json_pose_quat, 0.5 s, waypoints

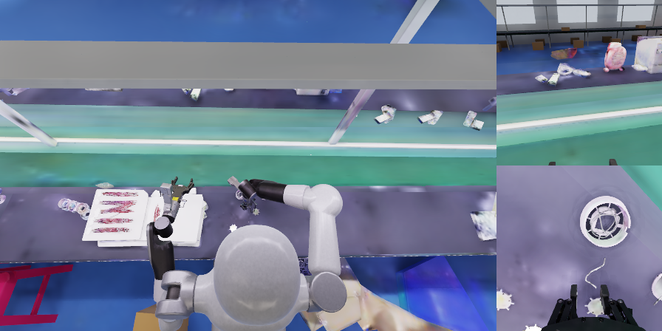R 395 0 37, 1 -1 -100, 65 -76 1, 30. L 467 321 228, 95 -13 -28, -13 -99 0, 69. Camera 54 23 1224, 45 -2 -89, 0 -100 2
{"right": {"position": [0.395, 0.000, 0.037], "rotation": [0.006, 0.938, 0.348, 0.001], "gripper": 0.030}, "left": {"position": [0.467, 0.321, 0.228], "rotation": [0.039, 0.799, -0.054, 0.597], "gripper": 0.069}}

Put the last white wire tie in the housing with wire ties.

{"right": {"position": [0.402, -0.003, 0.037], "rotation": [0.006, 0.961, 0.277, 0.000]}}
